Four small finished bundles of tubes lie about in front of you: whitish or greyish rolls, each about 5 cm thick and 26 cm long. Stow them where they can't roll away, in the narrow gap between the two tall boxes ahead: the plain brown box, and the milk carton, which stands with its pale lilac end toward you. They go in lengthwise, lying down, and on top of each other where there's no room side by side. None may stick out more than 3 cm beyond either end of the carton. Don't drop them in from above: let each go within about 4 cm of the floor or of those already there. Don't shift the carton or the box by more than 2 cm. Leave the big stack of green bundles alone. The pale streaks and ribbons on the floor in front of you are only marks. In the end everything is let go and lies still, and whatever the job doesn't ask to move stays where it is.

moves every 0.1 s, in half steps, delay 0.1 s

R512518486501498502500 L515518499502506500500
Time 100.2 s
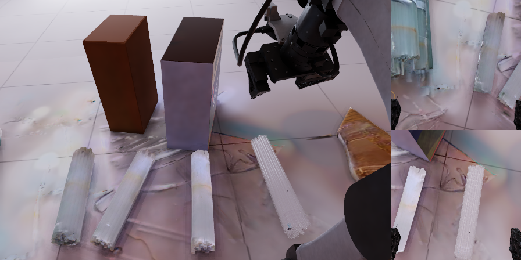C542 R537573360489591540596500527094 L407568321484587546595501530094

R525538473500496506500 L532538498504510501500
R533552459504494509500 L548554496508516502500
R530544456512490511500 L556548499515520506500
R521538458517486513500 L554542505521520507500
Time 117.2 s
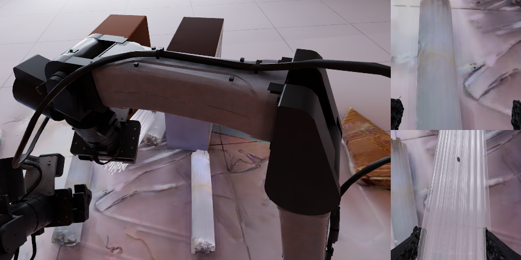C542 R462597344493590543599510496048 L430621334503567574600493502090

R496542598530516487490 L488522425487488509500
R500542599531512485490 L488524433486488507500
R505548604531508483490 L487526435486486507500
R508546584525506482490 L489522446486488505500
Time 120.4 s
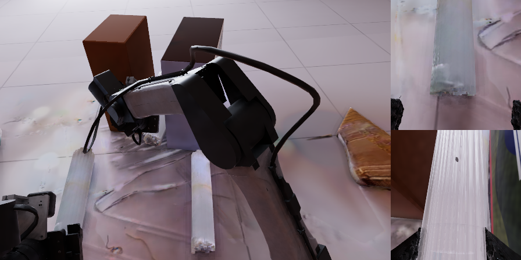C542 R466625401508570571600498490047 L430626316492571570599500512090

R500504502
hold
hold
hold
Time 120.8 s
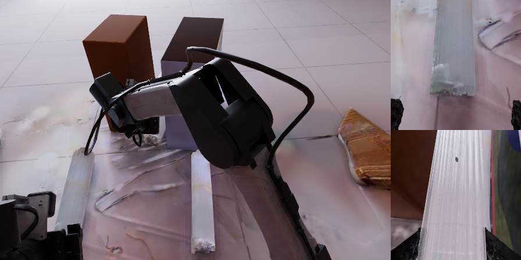C542 R465627401508570571600498491047 L430626316492571570599500512090

R500502500500500500518 L498506508502500500500
R502502499500500500518 L498516516504498499500
R500484492500500500516 L496526524506498500500
R503472478 L495538530508498500500
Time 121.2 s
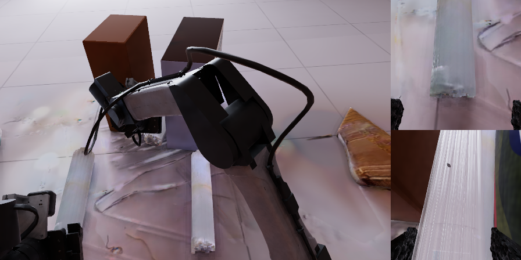C542 R465626402507569572600499491063 L430626317492571570599500512090

R504446466 L495536530508498500500
R505420456 L494526532512498501500
R505392448 L493518535514498501500
R507388432 L492516533514496501500
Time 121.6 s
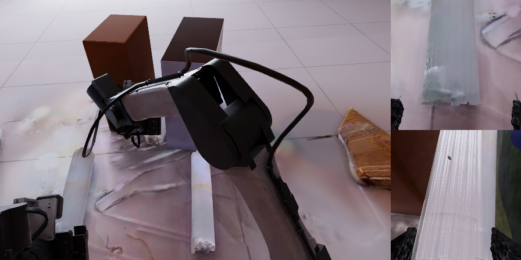C542 R464626399509570571600495493063 L429632319492571570599499511090

R513396415503508505500 L492518531514496501500
R519422398501508504500 L493516529514496501500
R538462388496510499500 L493512527514496501496
R555488386491512496500 L494508525514496501500
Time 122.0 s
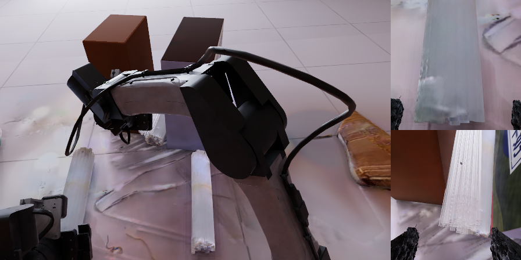C542 R461613389505568573600499494063 L429636322492569571599500511089

R566496393491514496500 L494508523512496501500
R559486420494514499500 L494506517510496500500
R559482420498512501500 L495504513510496500500
R562482416500512502500 L496502509508496500500
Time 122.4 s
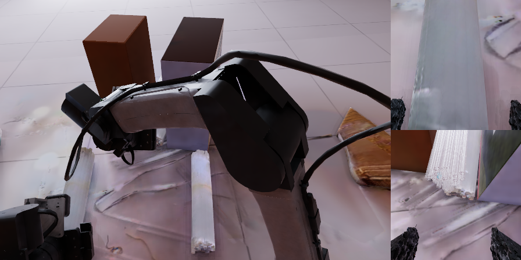C542 R465616376507571570600497493063 L429638325492568573599500511086

R567488403498510500500 L496506507506496500500
R556484423498510500500 L497508503504496499500
R558486426500510500511 L498508501
R567492422498510500511 L496508499
